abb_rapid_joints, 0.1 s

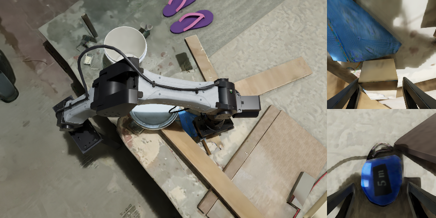R joints -21 136 105 -36 30 48, 470 -584 32, 13 -59 -79, -97 -24 2, 81. L joints -38 132 110 -63 14 -110, 342 -10 43, -8 -24 -97, 95 -32 0, 65. Camera 141 2 744, 18 21 -96, 78 -62 1
T_ROB_R: MoveAbsJ [-21.2,135.6,105.5,-36.5,30.1,48.1], vmax, fine, tool0;
T_ROB_R: g_MoveTo 81.4;
T_ROB_L: MoveAbsJ [-37.9,131.8,109.8,-63.0,13.9,-109.8], vmax, fine, tool0;
T_ROB_L: g_MoveTo 65.0;

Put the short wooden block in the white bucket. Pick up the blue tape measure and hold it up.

T_ROB_R: MoveAbsJ [-21.9,136.1,105.7,-35.4,30.0,47.8], vmax, fine, tool0;
T_ROB_R: g_MoveTo 81.8;
T_ROB_L: MoveAbsJ [-38.0,131.6,108.3,-62.0,13.9,-109.8], vmax, fine, tool0;
T_ROB_L: g_MoveTo 66.2;
